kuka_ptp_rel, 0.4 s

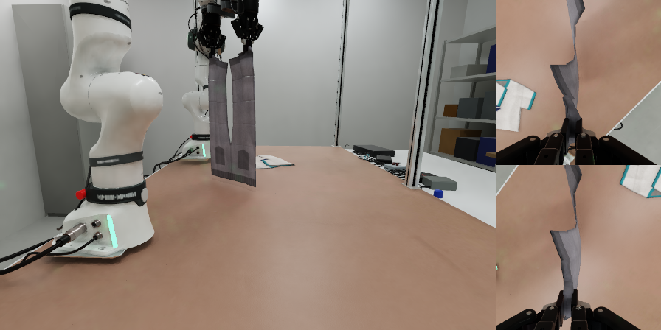R joints 67 -1 -11 -81 0 80 -74, 289 -92 539, -1 0 -100, 76 64 -1, 12. L joints -102 -12 22 -94 5 83 -30, 134 69 541, 0 -1 -100, -75 -66 0, 11. Camera 331 -1159 340, -4 98 -21, 100 4 0

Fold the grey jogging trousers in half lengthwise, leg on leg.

R: PTP_REL {A1 1.86, A2 -8.62, A3 5.54, A4 -8.90, A5 0.17, A6 0.24, A7 19.40}
R: GRIP(0.2)
L: PTP_REL {A1 -2.37, A2 -3.61, A3 -2.44, A4 -3.28, A5 0.59, A6 -0.25, A7 6.93}
L: GRIP(0.0)
